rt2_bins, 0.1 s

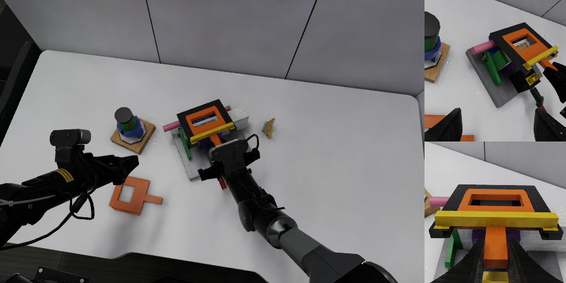R 392 -13 141, 75 47 -46, 53 -85 -1, 18. L 287 177 233, 62 -39 -68, -4 -89 46, 60. Camera 101 -46 870, 38 6 -92, 16 -99 0

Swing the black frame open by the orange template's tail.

0 134 132 135 129 125 128 216 128 128 128 128 128 128 103
